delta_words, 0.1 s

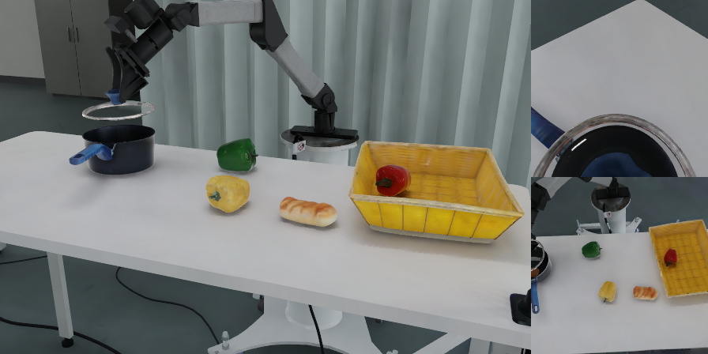R -353 266 1315, -68 62 -39, -50 -1 87, 57. Camera 441, 0 34 94, 100 0 0

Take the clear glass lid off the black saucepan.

R left 4 up 7 near 3 tipnear 1 tipleft 1 close 41
